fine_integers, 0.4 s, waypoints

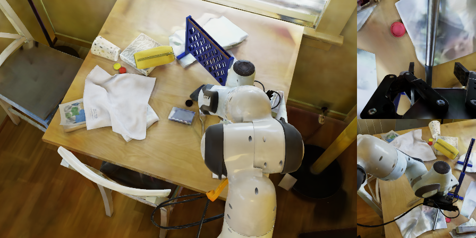R 598 -51 72, 7 -2 -100, -69 73 -6, 66. Camera -84 164 1367, 45 0 -89, 0 -100 0
59775,-5091,7223,-11419,28654,-640,6612

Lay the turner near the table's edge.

60194,-5140,1798,-11221,28784,-670,4010
